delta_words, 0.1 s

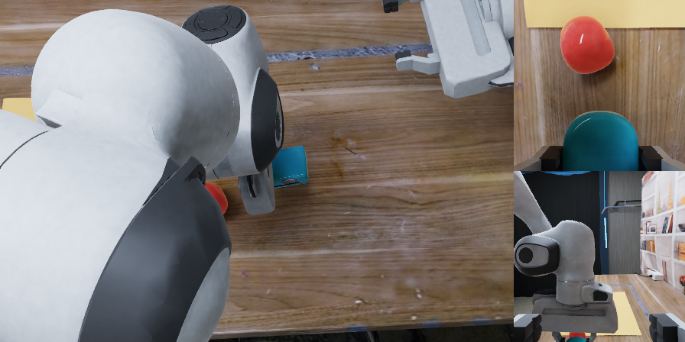R 169 620 549, -98 19 -7, -7 2 100, 77. L 8 812 476, 19 98 -3, -6 4 100, 52. Camera 906, 0 87 50, 100 0 0

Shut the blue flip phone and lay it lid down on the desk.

R tipaway 0 open 1 L left 3 down 28 near 2 ccw 1 tipleft 11 close 7
